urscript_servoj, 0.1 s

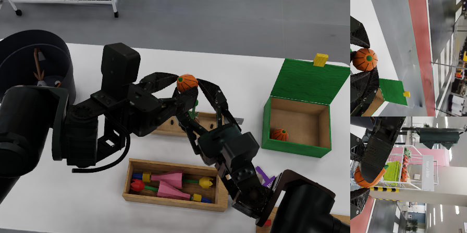R joints -30 -52 66 -125 -40 -4 -36, 484 -19 283, 87 50 1, 50 -86 5, 44. L joints -28 29 -24 -131 84 61 44, 481 -13 295, 70 -55 -46, -55 -82 16, 42. Camera 151 -25 831, 43 4 -90, 10 -100 0
servoj([-0.5241, -0.9148, 1.1527, -2.1822, -0.6951, -0.0665, -0.6291]) # right
rq_move(136) # right
servoj([-0.4972, 0.5014, -0.4252, -2.2818, 1.4588, 1.0728, 0.7596]) # left
rq_move(139) # left

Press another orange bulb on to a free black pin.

rq_move(255) # right
servoj([-0.4942, 0.5014, -0.4248, -2.2842, 1.4560, 1.0716, 0.7600]) # left
rq_move(255) # left
